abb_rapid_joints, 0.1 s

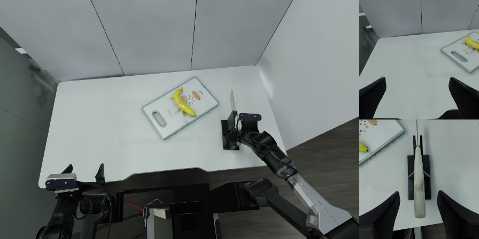R joints 22 58 -36 -18 49 36, 223 -275 167, 46 -5 -89, -11 -99 0, 55. L joints -5 1 -29 7 61 1, 112 310 252, 87 4 -48, -1 -100 -10, 99. Camera -12 -14 895, 40 -2 -92, -7 -100 -1
T_ROB_R: MoveAbsJ [21.7,58.0,-35.8,-17.5,49.0,35.6], vmax, fine, tool0;
T_ROB_R: g_MoveTo 55.4;
T_ROB_L: MoveAbsJ [-4.9,1.0,-28.7,7.2,60.7,1.3], vmax, fine, tool0;
T_ROB_L: g_MoveTo 99.4;

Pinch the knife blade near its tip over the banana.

T_ROB_R: MoveAbsJ [20.8,59.5,-32.5,-18.3,44.2,36.2], vmax, fine, tool0;
T_ROB_R: g_MoveTo 55.9;
